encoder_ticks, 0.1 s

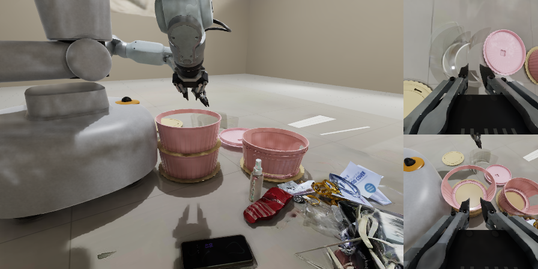R joints -53 -14 -47 113 44 30 -10, 219 -311 312, 42 61 -67, 83 -56 1, 23. L joints 35 -68 14 -79 -73 41 -38, 561 89 167, 47 -18 -86, -9 -98 16, 24. Camera -122 -864 445, 52 77 -36, 83 -56 0
1445,1886,1516,3338,2547,2387,1939,23,2446,1279,2203,1147,1220,2511,1620,24

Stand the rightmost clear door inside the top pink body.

1445,1885,1516,3338,2547,2388,1939,24,2410,1246,2212,1204,1165,2488,1550,26
